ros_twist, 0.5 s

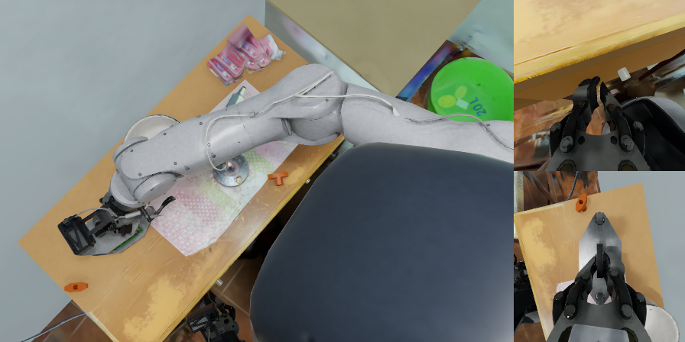R 490 173 203, 19 61 -77, 95 -30 0, 11. L 229 183 19, 77 -38 -51, -44 -90 0, 0. Camera 198 25 1087, 12 -16 -98, -80 -59 0

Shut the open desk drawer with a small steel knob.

right_twist: {linear: {x: 0.000, y: 0.000, z: -0.001}, angular: {x: 0.00, y: 0.00, z: 0.00}}
right_gripper: {position: 0.000}
left_twist: {linear: {x: 0.005, y: 0.005, z: 0.011}, angular: {x: 0.00, y: 0.00, z: 0.00}}
left_gripper: {position: 0.000}
